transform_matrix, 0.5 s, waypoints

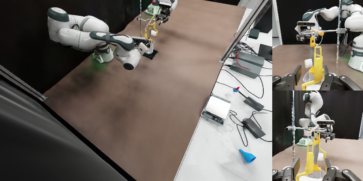R 372 -377 263, -24 97 -6, 97 24 2, 56. L 338 -117 255, -1 -99 -13, -100 1 -1, 49. Camera 844 -1138 868, -35 42 -84, 83 56 -6
right matrix: -0.033 0.970 -0.241 0.372 0.052 0.243 0.969 -0.377 0.998 0.019 -0.058 0.263; gripper: 0.056
left matrix: -0.016 -1.000 -0.011 0.338 -0.132 0.013 -0.991 -0.117 0.991 -0.014 -0.132 0.255; gripper: 0.049

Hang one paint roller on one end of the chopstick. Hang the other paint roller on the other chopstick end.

right matrix: -0.092 0.963 -0.253 0.385 0.343 0.269 0.900 -0.453 0.935 -0.004 -0.355 0.308; gripper: 0.088
left matrix: -0.005 -1.000 -0.025 0.333 -0.360 0.025 -0.933 -0.024 0.933 0.005 -0.360 0.309; gripper: 0.088
